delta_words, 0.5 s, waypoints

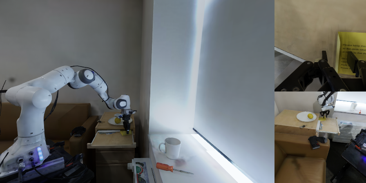R -88 544 1197, 6 98 -17, -40 18 90, 42. Camera 732, 0 13 99, 100 -2 0

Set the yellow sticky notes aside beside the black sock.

R right 2 down 1 away 2 tipaway 1
